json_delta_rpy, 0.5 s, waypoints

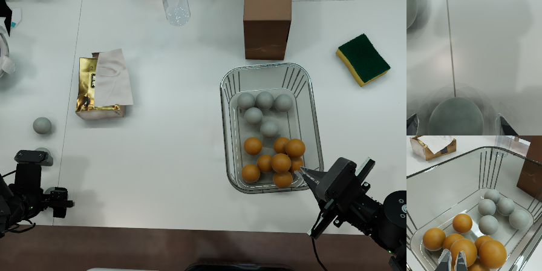R 268 -113 135, 60 71 -37, 77 -64 2, 6. L 226 412 28, 26 -4 -96, -6 -100 2, 57. Camera 150 9 845, 25 9 -96, 3 -100 -8

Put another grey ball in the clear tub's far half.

{"right": {"position": {"x": -5.6, "y": -4.8, "z": -20.1}, "rotation": {"roll": -2.1, "pitch": 3.7, "yaw": -0.7}}, "left": {"position": {"x": 0.9, "y": 0.8, "z": -1.4}, "rotation": {"roll": 0.2, "pitch": 0.1, "yaw": 0.1}, "grip": 0.30}}
